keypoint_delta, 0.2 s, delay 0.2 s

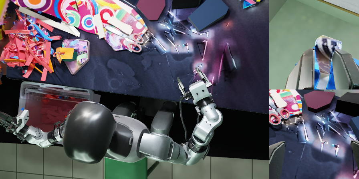R 38 744 49, -44 34 83, 89 1 46, 65. L -716 672 -104, -64 -50 59, -17 84 52, 15. Camera 934, -21 98 0, 98 21 0

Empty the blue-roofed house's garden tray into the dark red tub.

R500500500496500498504500502 L497490514511492503514516527
